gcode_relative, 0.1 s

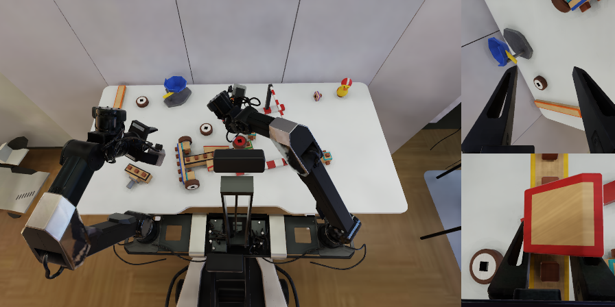R 414 22 110, 78 4 -63, -11 -98 -19, 31. L 222 265 216, 62 -29 -73, -62 40 -68, 48. Camera -173 1 859, 47 3 -88, 3 -100 -2

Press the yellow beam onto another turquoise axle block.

T1 G91 G1 X-5.9 Y-0.4 Z-9.0 A-2.2 B1.1 C0.9 S0.0
T2 G91 G1 X0.0 Y0.0 Z0.0 A0.0 B0.0 C0.0 S48.8
